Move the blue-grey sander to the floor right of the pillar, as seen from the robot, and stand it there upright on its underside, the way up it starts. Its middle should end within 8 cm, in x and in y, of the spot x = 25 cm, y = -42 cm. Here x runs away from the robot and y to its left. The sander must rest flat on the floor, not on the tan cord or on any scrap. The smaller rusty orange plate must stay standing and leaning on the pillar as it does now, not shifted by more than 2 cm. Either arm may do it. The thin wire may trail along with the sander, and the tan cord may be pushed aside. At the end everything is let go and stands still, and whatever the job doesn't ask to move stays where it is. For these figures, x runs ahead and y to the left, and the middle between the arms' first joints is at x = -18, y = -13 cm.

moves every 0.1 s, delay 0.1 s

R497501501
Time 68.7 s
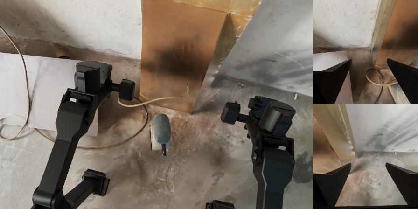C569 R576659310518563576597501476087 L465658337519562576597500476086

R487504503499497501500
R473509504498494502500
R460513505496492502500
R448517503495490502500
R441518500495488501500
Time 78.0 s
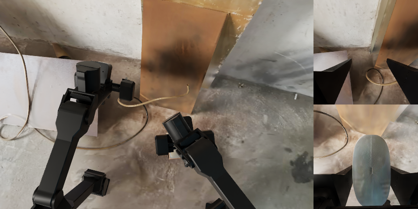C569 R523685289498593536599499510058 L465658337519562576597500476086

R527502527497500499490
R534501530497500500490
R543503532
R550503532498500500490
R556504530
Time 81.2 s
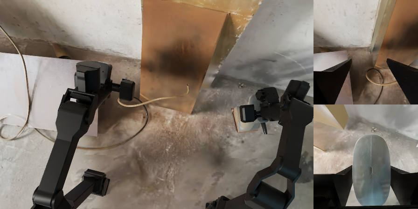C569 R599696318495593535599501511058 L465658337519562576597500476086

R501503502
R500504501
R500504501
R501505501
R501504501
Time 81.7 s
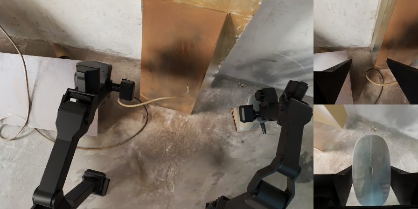C569 R599699319495593535599501511058 L465658337519562576597500476086

R501504501
R501505501
R501505501
R500504501
R500504501
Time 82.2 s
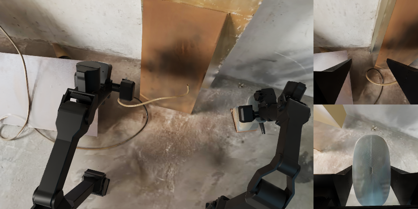C569 R599701319495593535599501511058 L465658337519562576597500476086

R500503501
hold
hold
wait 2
R501501500500500500529
R500501500500500500529
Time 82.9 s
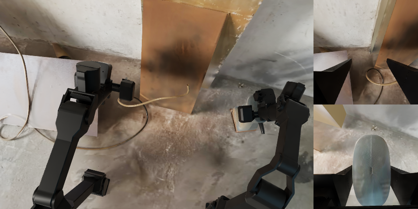C569 R599701319495593535599501511058 L465658337519562576597500476086

R500501500500500500527
R500502499499500501506
R500503498
hold
hold
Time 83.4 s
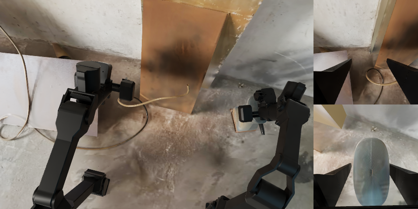C569 R599701320495593536599501511086 L465658337519562576597500476086

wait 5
R501484497502500500500
R504448489506500501500
R503421479509500501500
R500431478509500500500
R498468488504500500500
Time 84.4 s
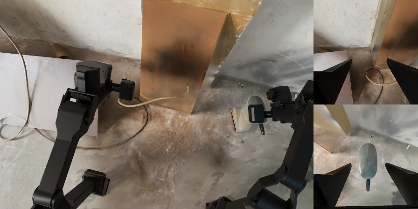C569 R601681314494590544600502510086 L465658337519562576597500476086

R499493498
hold
hold
hold
hold
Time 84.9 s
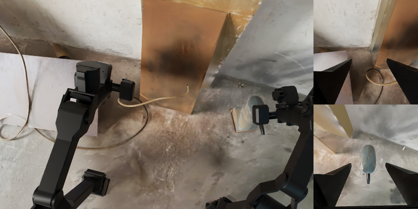C569 R600676313494589545599502510086 L465658337519562576597500476086

hold
hold
hold
hold
hold
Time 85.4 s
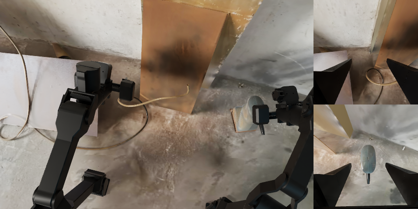C569 R600676313494589546599502510086 L465658337519562576597500476086

hold
hold
hold
hold
hold
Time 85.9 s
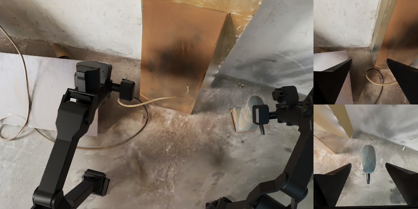C569 R600676313494589546599501510086 L465658337519562576597500476086

done
